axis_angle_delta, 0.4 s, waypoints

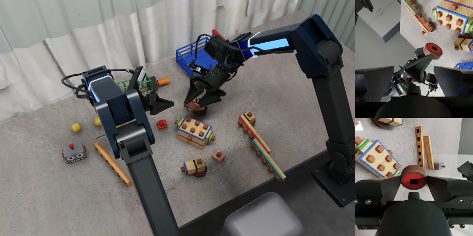R 406 -34 168, 1 74 -67, 14 66 74, 51. L 394 71 245, -21 -90 -38, 72 12 -68, 67. Camera -169 354 1037, 51 -29 -81, -51 -86 -1

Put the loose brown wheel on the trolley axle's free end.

right position: -0.6 2.6 3.8; rotation: 0.54 0.78 -0.31 15.4; gripper: 1.0
left position: 0.7 -0.1 1.0; rotation: -0.65 -0.74 0.16 5.8; gripper: 6.8
